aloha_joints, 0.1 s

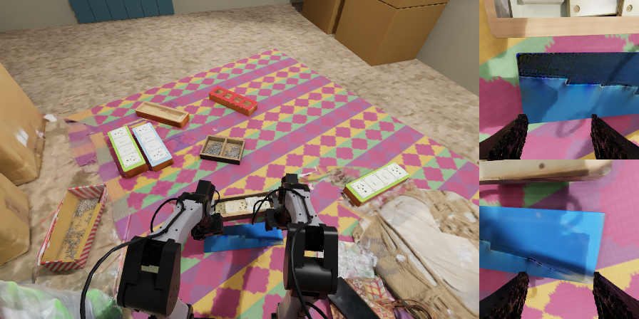R joints -4 102 68 -56 -11 -13, 315 -141 62, 3 18 -98, 14 -98 -17, 59. L joints -8 93 59 -50 8 -17, 285 84 63, 7 -16 -99, 14 -98 16, 57. Camera -59 -20 881, 65 1 -76, 3 -100 0
[-0.140, 1.618, 1.023, -0.879, 0.143, -0.302, 0.61, -0.069, 1.772, 1.192, -0.975, -0.184, -0.220, 0.62]

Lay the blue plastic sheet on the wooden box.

[-0.140, 1.632, 0.986, -0.821, 0.140, -0.302, 1.00, -0.065, 1.790, 1.161, -0.924, -0.184, -0.207, 1.00]
